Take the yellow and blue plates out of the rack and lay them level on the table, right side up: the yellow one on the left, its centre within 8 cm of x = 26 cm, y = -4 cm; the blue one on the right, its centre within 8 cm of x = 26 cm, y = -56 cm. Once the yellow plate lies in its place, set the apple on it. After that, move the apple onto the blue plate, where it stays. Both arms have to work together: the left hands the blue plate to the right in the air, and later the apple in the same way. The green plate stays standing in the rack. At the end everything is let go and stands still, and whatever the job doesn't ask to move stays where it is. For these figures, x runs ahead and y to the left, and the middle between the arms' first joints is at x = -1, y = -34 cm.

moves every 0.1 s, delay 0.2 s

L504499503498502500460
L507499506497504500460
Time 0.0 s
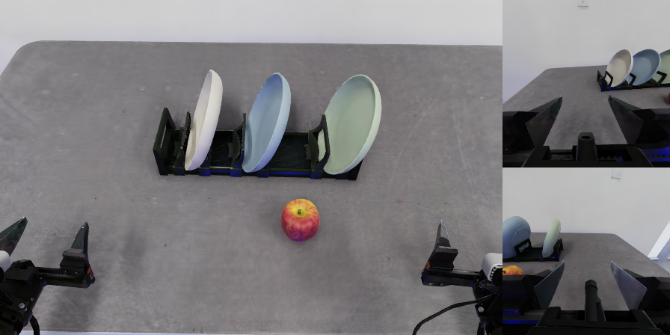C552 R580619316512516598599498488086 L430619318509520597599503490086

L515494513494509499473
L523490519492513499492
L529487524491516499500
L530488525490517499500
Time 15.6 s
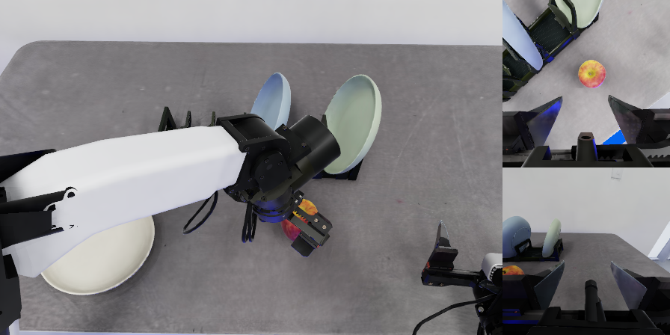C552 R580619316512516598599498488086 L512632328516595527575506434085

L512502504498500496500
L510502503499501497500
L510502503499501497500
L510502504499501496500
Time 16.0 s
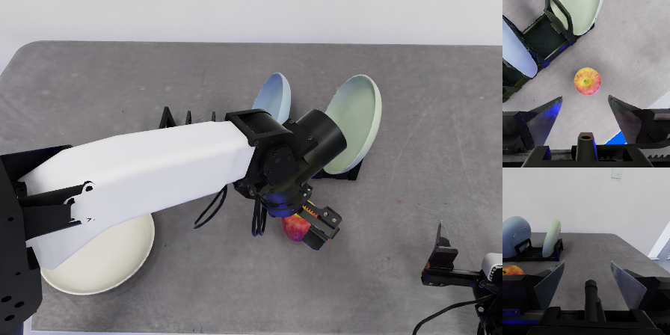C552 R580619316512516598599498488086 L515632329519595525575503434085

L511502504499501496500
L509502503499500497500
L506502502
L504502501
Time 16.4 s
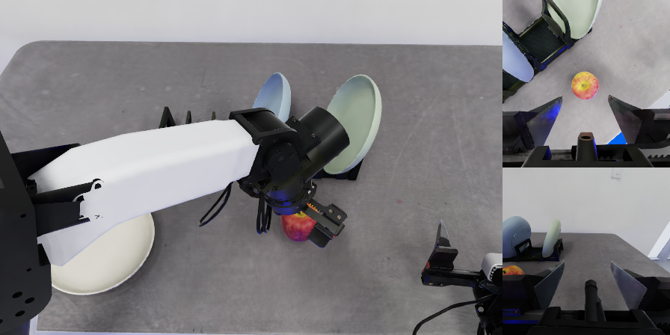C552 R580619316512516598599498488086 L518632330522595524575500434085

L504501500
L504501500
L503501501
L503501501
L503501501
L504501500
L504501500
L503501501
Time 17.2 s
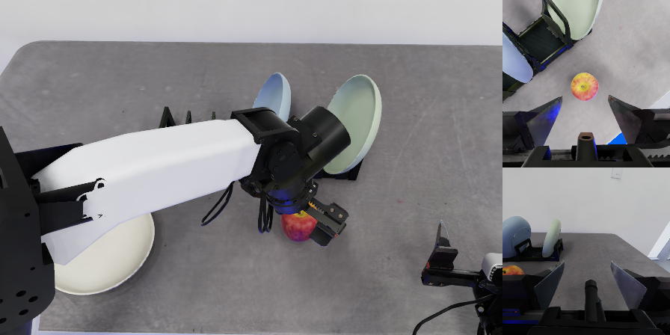C552 R580619316512516598599498488086 L518633330522595524575499434085

L502501501
L502501501
L502501500
L502501500
L502507503
L501513505
L503523508
L506529509
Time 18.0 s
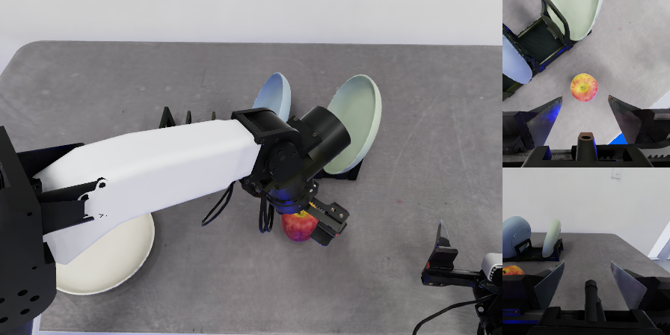C552 R580619316512516598599498488086 L518634331522594524576499434085

L509529509
L509527508
L507519506
L505513504
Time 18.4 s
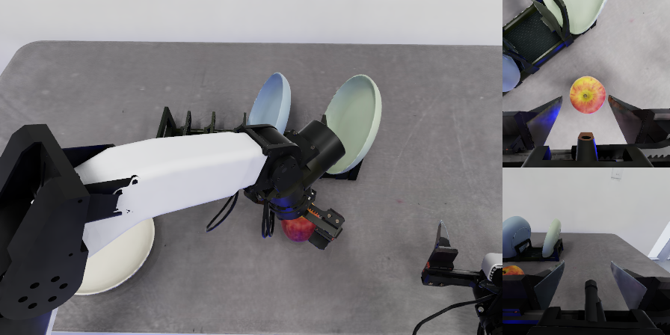C552 R580619316512516598599498488086 L520645334522595524576499435085

L504506502500502499460
L503503501500502499460
L502502500500501500460
L501502500500501500460
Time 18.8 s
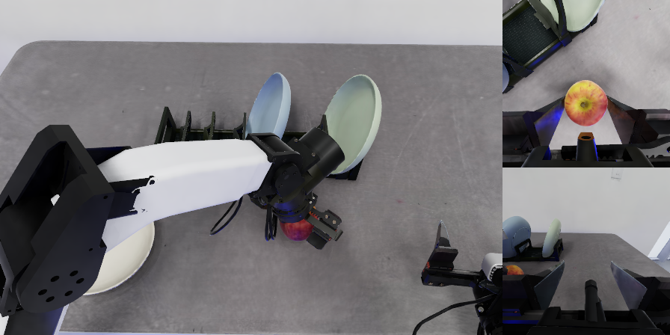C552 R580619316512516598599498488086 L521647335523594524575499434065

L501502500500501500460
L501502500500501500460
L501496500
L501489500
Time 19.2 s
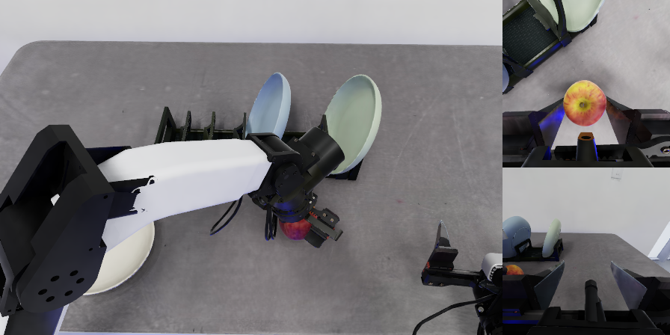C552 R580619316512516598599498488086 L521647335523594524575499434064

L501478500
L501469500
L501470500
L500477499
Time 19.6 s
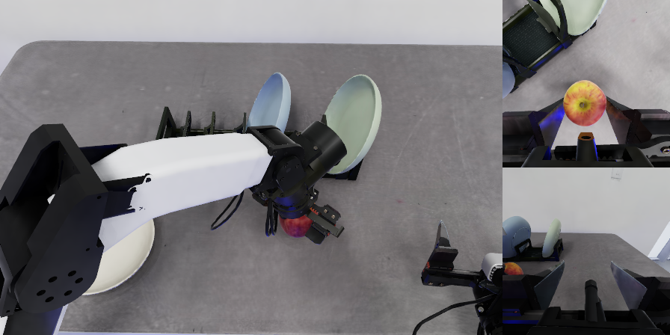C552 R580619316512516598599498488086 L521642336522595524575499434064

L500489498
L500495498
L501496499
L502496499
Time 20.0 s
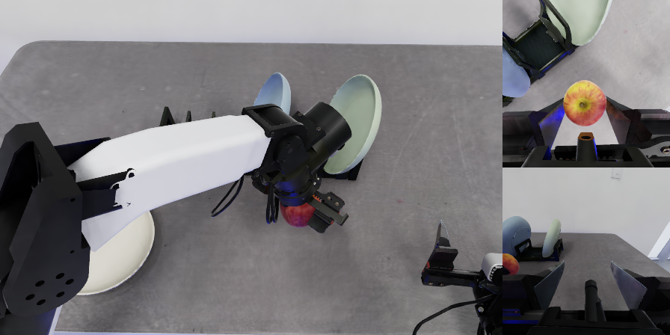C552 R580619316512516598599498488086 L520637336522595523575499434064

L502497499
L502497499
L502497500
L502497500
L502496500
L502496500
L502497500
L502497500
L502497500
L497496499
L493496499
L482496498501502499490
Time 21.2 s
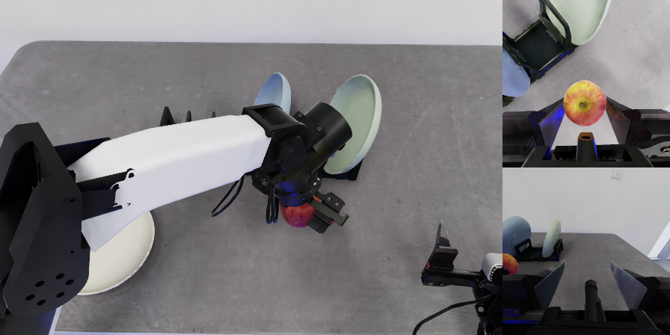C552 R580619316512516598599498488086 L520636335522595523575499434064

L474496498501503499490
L467495499501504499490
L467495499501505498490
L467496497500505498490
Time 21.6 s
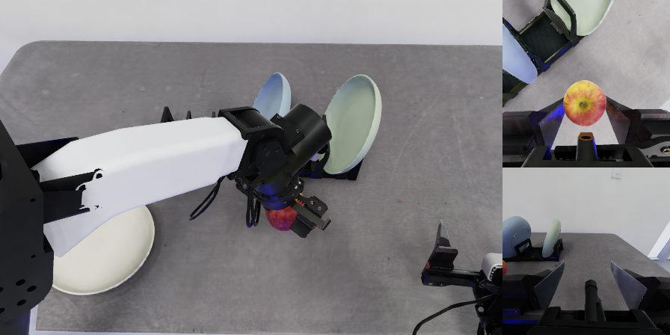C552 R580619316512516598599498488086 L510636334522595523573500432064

L468496497500505499490
L468496497501505499490
L468496497501505499490
L467496497501505499490
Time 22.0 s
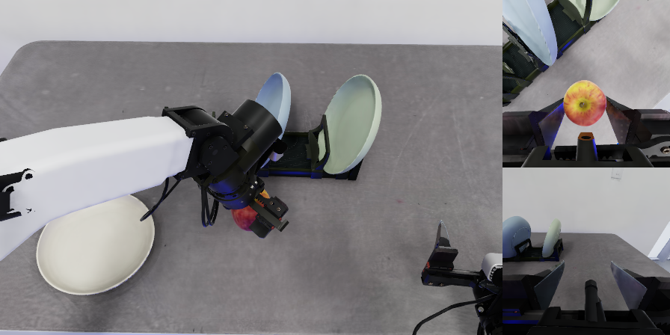C552 R580619316512516598599498488086 L497635333523595522570499429064

L467497497501505499490
L467497496501506498490
L468497496500506498490
L468497496500506498490
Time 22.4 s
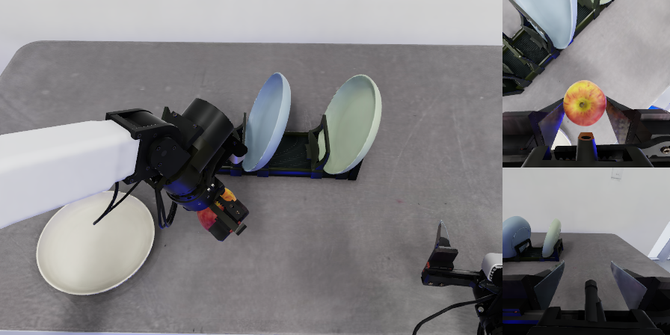C552 R580619316512516598599498488086 L483634332524595521567499426064

L467499495500505499490
L466500494500505499490
L467500495500506499490
L467500495500506499490
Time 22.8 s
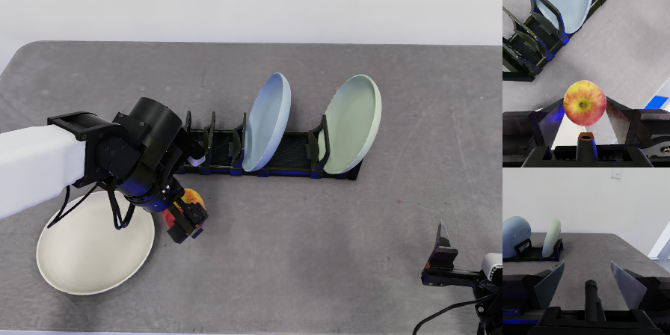C552 R580619316512516598599498488086 L469634331526595520564499423064

L468500494500506499490
L468501494500506499490
L468502494500506499490
L468504494500506498490
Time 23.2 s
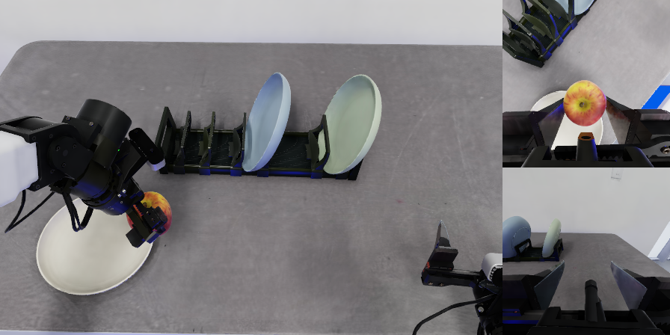C552 R580619316512516598599498488086 L455635330526595519561499420064

L468505494500506498490
L472508494501505498490
L477509495501504498490
L485507497501503498490
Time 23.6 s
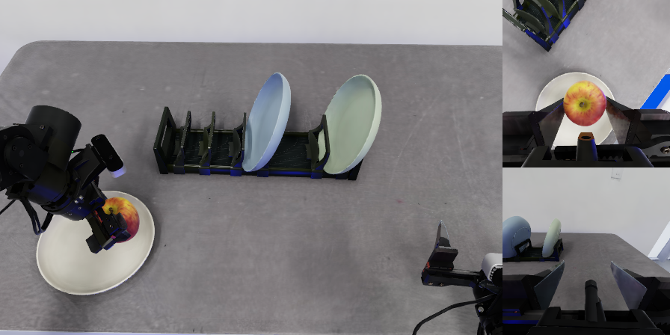C552 R580619316512516598599498488086 L442638328527595517558498418064

L490507499501503498490
L494509499501502498490
L495509499
L497507500
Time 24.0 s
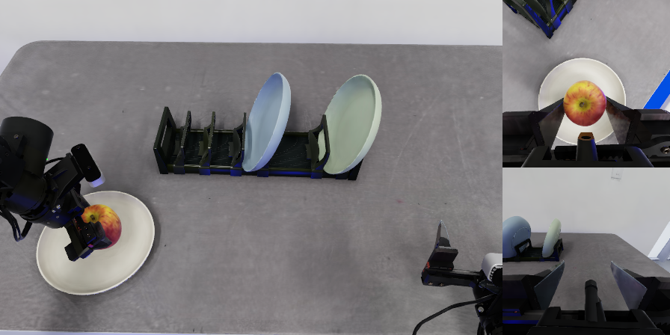C552 R580619316512516598599498488086 L436641327527595517556499417064

L498506500
L499504499
L500504499
L501506500
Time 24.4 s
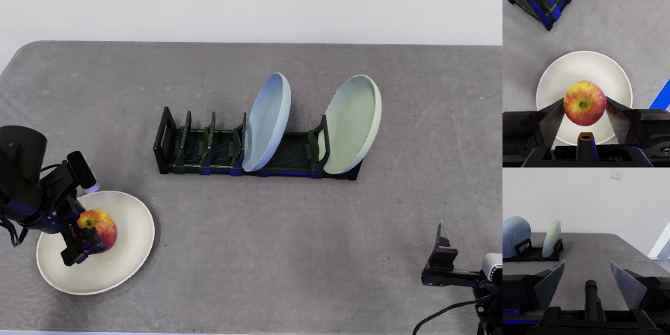C552 R580619316512516598599498488086 L434644327527595517556499417064

L502507500
L502503500500501498522
L503500500500501498522
L503499500500501498519
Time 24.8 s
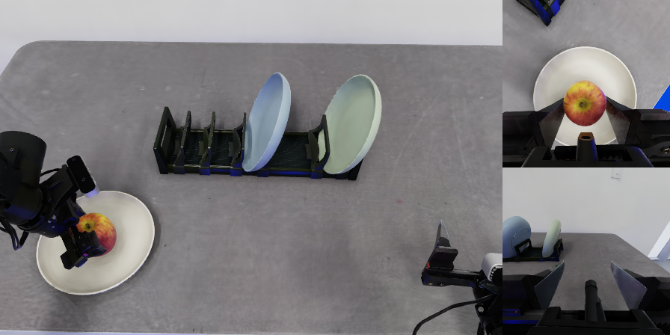C552 R580619316512516598599498488086 L433646327527595517556499417066

L503499500
L503499499
L503499499
L503499499
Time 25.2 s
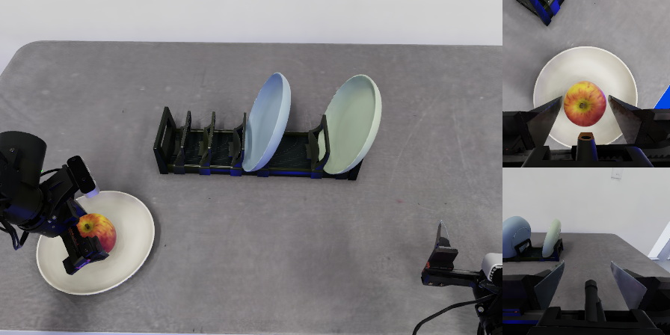C552 R580619316512516598599498488086 L433646327527595517556499417085

L503499499
L503499499
L502499499
hold
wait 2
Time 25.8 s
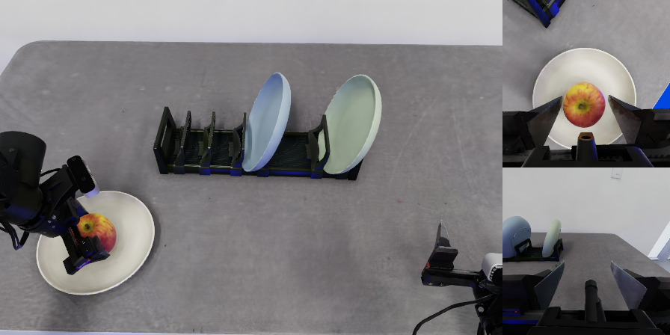C552 R580619316512516598599498488086 L433646327529594517555498417085

L500492500
L499485500
L500470501
L502460501500500499500
L511463503501499497500
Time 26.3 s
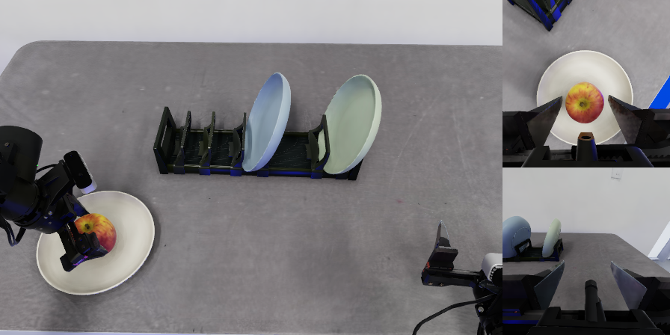C552 R580619316512516598599498488086 L433640328529594517555499417085

L520471504501498495500
L529481507502497493500
L532485511503496492500
L534488513504495492500
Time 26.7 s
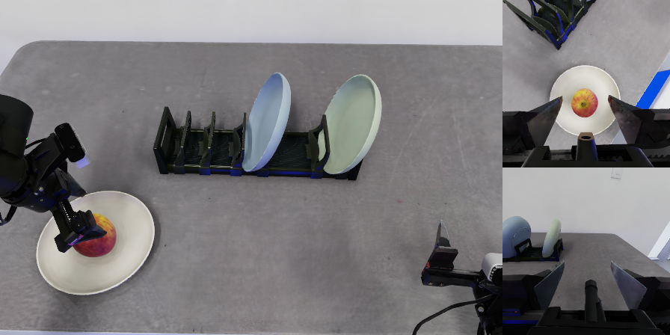C552 R580619316512516598599498488086 L439629330533592520556498417085

L534488515504495492500
L534488516504495492500
L534489517505495492500
L534491516505495492460
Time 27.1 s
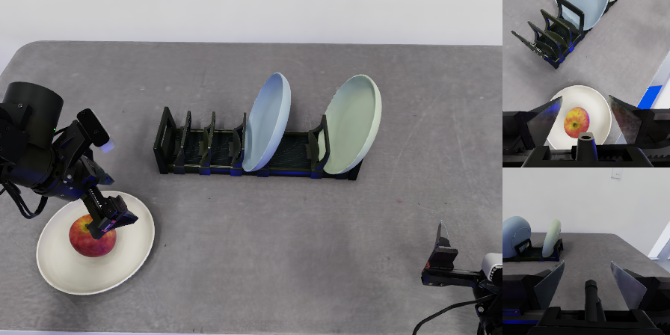C552 R580619316512516598599498488086 L452625334541588525559496419085

L535490516504495492460
L535491517504495493473
L535491517505495493493
L533491518505495493500
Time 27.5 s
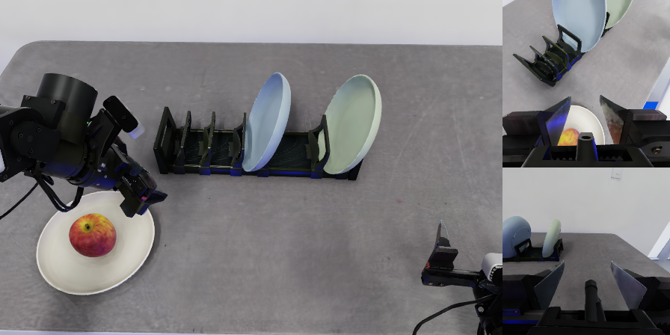C552 R580619316512516598599498488086 L465622338548582531561493421046

L533491519505494493500
L533491519505494493500
L533491519506494493500
L533491519506495493500
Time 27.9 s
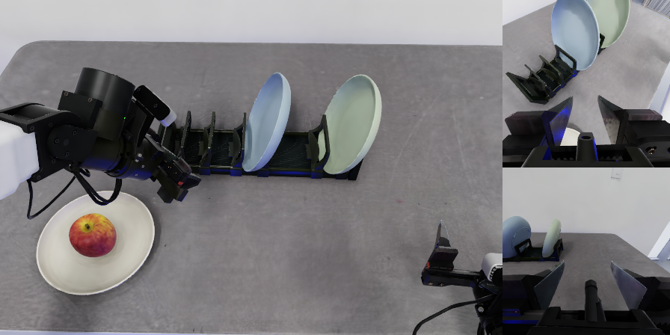C552 R580619316512516598599498488086 L479619342554576536564491423046

L534491519506495492500
L533492519505495492500
L529493518505495493500
L521494515504495495500
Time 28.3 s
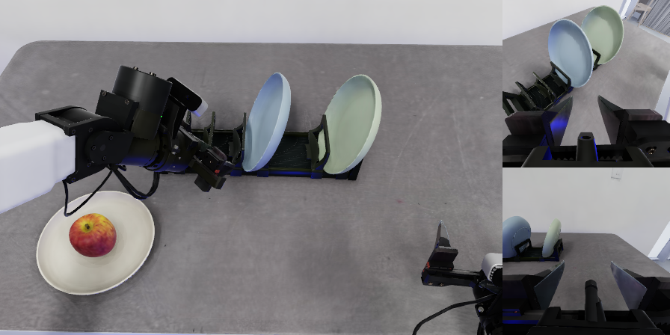C552 R580619316512516598599498488086 L491617347559569542565489425046

L517496513504495496500
L515497512503496497500
L513497511503497497500
L510497510503497497500
